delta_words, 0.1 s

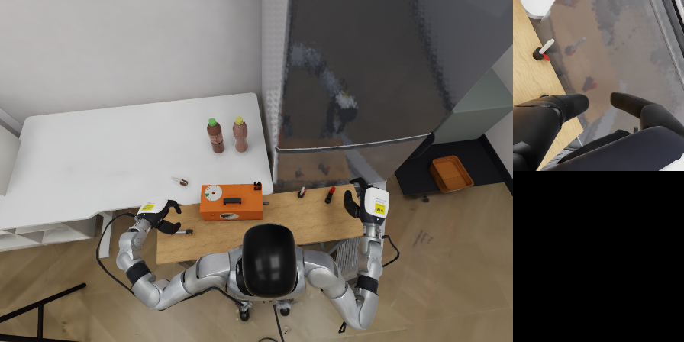R 326 900 404, -40 52 76, 33 -69 65, 25, tips -19 103 187, -19 141 195, -18 101 111, -37 101 107, -57 105 101. L -305 1011 329, 54 84 4, -8 1 100, 36, tips 10 96 192, 12 148 197, 12 102 112, 31 108 109, 50 113 101. Camera 1120, -1 89 46, 100 1 0

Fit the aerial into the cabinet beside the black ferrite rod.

R right 0 tipaway 0 open 3t500500500i500500500m500500500r500500500 L left 19 down 10 near 11 ccw 1 tipleft 2 open 8t500500500i500500500m500500500
